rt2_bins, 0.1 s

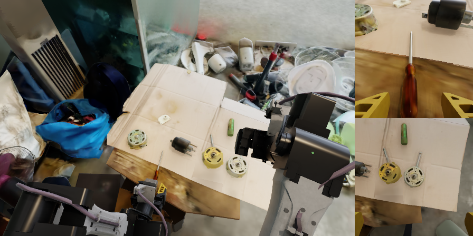R 275 -274 321, 48 0 -88, 0 -100 0, 94. L 187 16 32, 93 0 -38, 1 -100 5, 47. Camera 10 -113 811, 52 12 -85, 23 -97 0

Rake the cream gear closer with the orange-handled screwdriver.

0 128 128 128 128 128 128 0 129 128 126 127 128 128 129
